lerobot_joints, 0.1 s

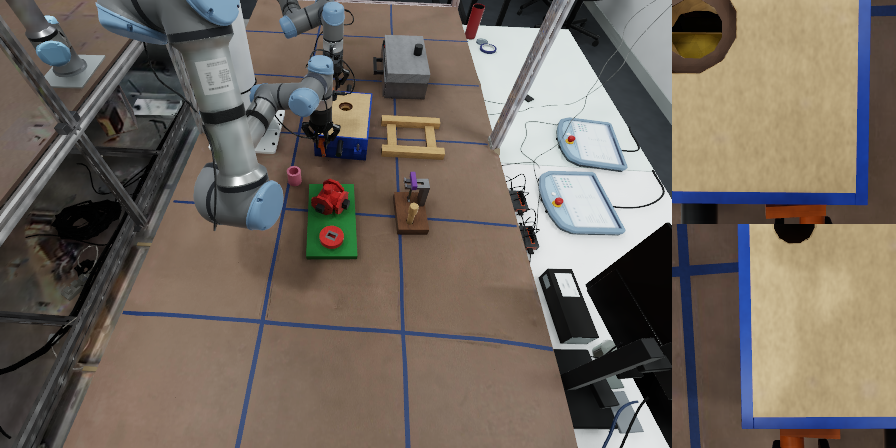R joints 23 -66 113 -96 107 -13, 316 -161 90, 0 0 -100, 100 -6 0, 27. L joints -25 -114 -112 -87 -108 20, 333 177 90, -1 0 -100, -100 5 1, 27. Camera 421 -1147 986, -3 58 -82, 100 6 1
{"right_j1.pos": 22.9, "right_j2.pos": -66.2, "right_j3.pos": 113.2, "right_j4.pos": -95.7, "right_j5.pos": 106.9, "right_j6.pos": -13.1, "right_grip.pos": 31, "left_j1.pos": -25.1, "left_j2.pos": -114.2, "left_j3.pos": -112.1, "left_j4.pos": -87.2, "left_j5.pos": -108.1, "left_j6.pos": 20.4, "left_grip.pos": 31}

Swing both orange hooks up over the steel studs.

{"right_j1.pos": 23.3, "right_j2.pos": -66.0, "right_j3.pos": 112.9, "right_j4.pos": -95.7, "right_j5.pos": 107.2, "right_j6.pos": -13.4, "right_grip.pos": 30, "left_j1.pos": -25.6, "left_j2.pos": -114.7, "left_j3.pos": -111.7, "left_j4.pos": -87.1, "left_j5.pos": -108.4, "left_j6.pos": 20.8, "left_grip.pos": 30}
